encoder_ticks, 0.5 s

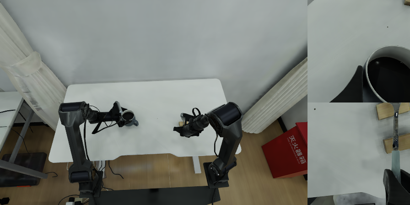R joints 25 107 -26 41 1 0, 227 -188 103, 21 12 -97, -23 -96 -17, 10. L joints 3 131 -53 82 -52 -17, 369 145 101, 28 -78 -57, -94 -33 -1, 84. Camera -144 -4 1079, 52 -2 -85, -6 -100 -1
2336,3262,1753,2518,2055,2044,10,2085,3536,1443,2977,1458,1860,84

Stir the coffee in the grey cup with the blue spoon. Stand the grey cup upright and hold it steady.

2335,3204,1667,2562,2191,2184,0,1967,3559,1286,2965,1456,1724,70
